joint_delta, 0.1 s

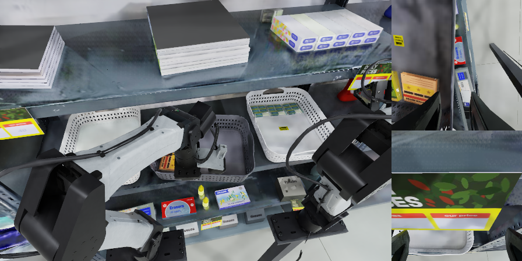R joints -73 66 78 -77 -54 -61, 192 -393 315, 85 0 -53, 0 -100 1, 98. L joints -42 69 49 -60 -2 57, 166 87 101, 16 -9 -98, -98 15 -17, 33. Camera -176 124 662, 66 -10 -74, -16 -99 0

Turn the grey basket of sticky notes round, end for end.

L585452462510574623501
